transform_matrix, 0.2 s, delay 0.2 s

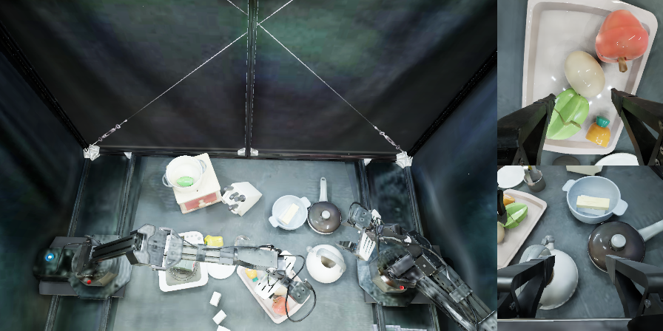R 98 -297 136, 25 66 -71, 91 -42 -6, 59. L -40 -97 55, -12 -14 -98, -79 61 0, 59. Camera -222 1 1247, 44 0 -90, 2 -100 2
right matrix: 0.337 0.907 0.254 0.098 0.623 -0.417 0.662 -0.297 0.706 -0.064 -0.705 0.136; gripper: 0.059
left matrix: -0.603 -0.789 -0.116 -0.040 -0.776 0.614 -0.141 -0.097 0.183 0.004 -0.983 0.055; gripper: 0.059

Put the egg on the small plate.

right matrix: 0.336 0.907 0.255 0.099 0.622 -0.417 0.662 -0.297 0.707 -0.063 -0.704 0.137
left matrix: -0.615 -0.779 -0.127 -0.046 -0.764 0.628 -0.152 -0.102 0.198 0.004 -0.980 0.066
